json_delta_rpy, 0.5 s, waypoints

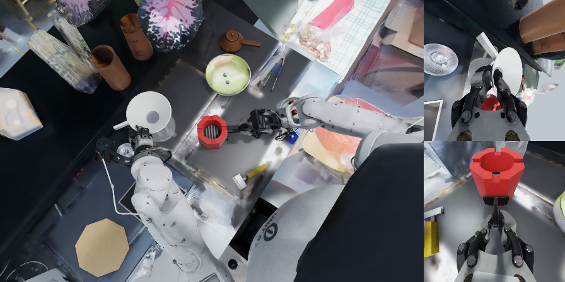R 307 -249 46, 65 63 -42, 69 -72 0, 11. L 553 -24 180, 73 -40 -56, 13 -72 69, 3. Camera 246 16 885, 14 -20 -97, -81 -58 0

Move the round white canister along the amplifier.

{"right": {"position": {"x": 0.5, "y": -0.7, "z": -0.2}, "rotation": {"roll": 0.0, "pitch": 0.0, "yaw": -0.7}, "grip": 0.33}, "left": {"position": {"x": -0.1, "y": 0.3, "z": -1.8}, "rotation": {"roll": 0.1, "pitch": 0.2, "yaw": 0.0}, "grip": 0.23}}
